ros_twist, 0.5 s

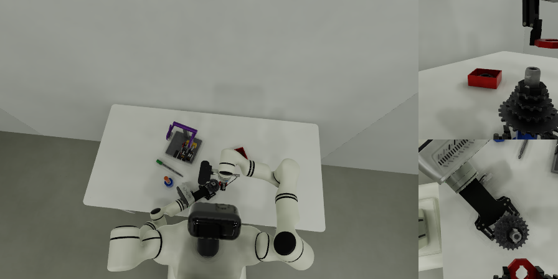R 265 -65 146, 0 -1 -100, 99 -14 0, 38. L 269 -17 24, 53 -77 -35, -82 -57 0, 43. Camera 19 3 1282, 38 0 -92, 3 -100 1

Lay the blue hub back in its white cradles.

right_twist: {linear: {x: -0.001, y: 0.008, z: 0.009}, angular: {x: 0.00, y: 0.00, z: -0.07}}
right_gripper: {position: 0.000}
left_twist: {linear: {x: 0.000, y: 0.000, z: 0.000}, angular: {x: 0.00, y: 0.00, z: 0.00}}
left_gripper: {position: 0.043}
